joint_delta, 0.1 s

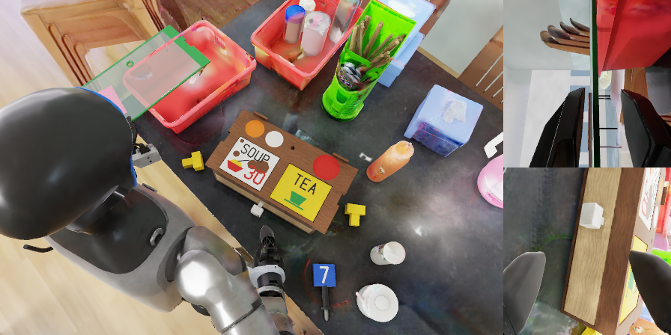R joints 57 -67 14 -30 -52 1 -25, 92 -179 87, 70 44 -57, 59 11 80, 62. L joints 11 39 -40 -14 31 54 51, 209 241 92, 93 36 -4, -4 -1 -100, 25. Camera -4 -202 809, 31 15 -94, 43 -90 -1

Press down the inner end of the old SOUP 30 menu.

R441425444426696471656485 L552504460467537500542501
